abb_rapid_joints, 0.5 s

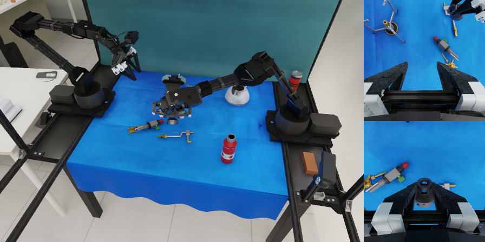R joints 24 39 -30 -35 90 112, -103 38 113, 56 10 -82, 11 -99 -4, 27. L joints -1 -43 48 0 49 1, -1 212 227, 0 -58 -81, -100 2 -1, 55. Camera -819 -128 792, 70 13 -70, 17 -99 -1
T_ROB_R: MoveAbsJ [24.1,39.3,-29.5,-34.7,89.5,112.3], vmax, fine, tool0;
T_ROB_R: g_MoveTo 27.1;
T_ROB_L: MoveAbsJ [-0.8,-42.5,48.5,-0.3,48.5,1.4], vmax, fine, tool0;
T_ROB_L: g_MoveTo 55.0;

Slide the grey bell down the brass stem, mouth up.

T_ROB_R: MoveAbsJ [13.8,32.3,-24.2,-12.0,87.0,103.9], vmax, fine, tool0;
T_ROB_R: g_MoveTo 0.0;
